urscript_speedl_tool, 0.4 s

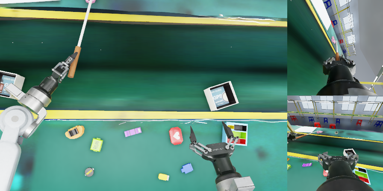R 244 682 1, -9 57 82, 99 -4 14, 102. L -205 769 249, 48 28 83, 36 -93 11, 20. Camera 868, 6 99 13, 100 -6 0

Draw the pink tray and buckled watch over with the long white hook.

speedl(in_tool([0.000, 0.000, 0.000, 0.00, 0.00, 0.00]), a=5) # right
rq_move(0) # right
speedl(in_tool([-0.092, 0.000, -0.081, 0.00, 0.00, 0.00]), a=5) # left
rq_move(255) # left
